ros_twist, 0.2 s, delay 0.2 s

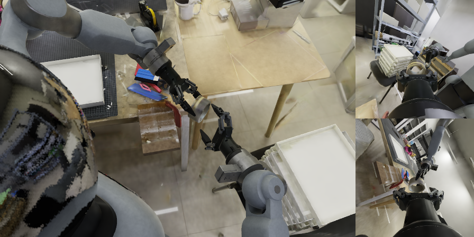R 448 -10 203, 54 80 -24, 46 -5 89, 102. L 472 22 189, -22 -90 -38, -89 2 46, 82. Camera 9 -168 950, 45 26 -86, 51 -86 0

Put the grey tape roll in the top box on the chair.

right_twist: {linear: {x: 0.028, y: 0.041, z: -0.010}, angular: {x: 0.00, y: 0.00, z: 0.00}}
right_gripper: {position: 0.102}
left_twist: {linear: {x: 0.000, y: 0.000, z: 0.000}, angular: {x: 0.00, y: 0.00, z: 0.00}}
left_gripper: {position: 0.041}
